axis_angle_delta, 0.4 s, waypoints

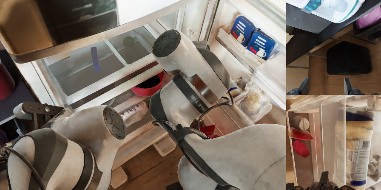R 235 -353 117, 0 -53 -85, 15 -84 53, 0. L 213 258 182, 28 79 -55, 11 -59 -80, 56. Camera -104 8 808, 51 -18 -84, -34 -94 0

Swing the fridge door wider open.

right position: 0.9 -0.8 -0.1; rotation: -0.88 0.47 -0.02 3.7; gripper: 0.0
left position: 1.7 -2.0 -6.9; rotation: 0.95 0.09 -0.30 13.0; gripper: 5.5
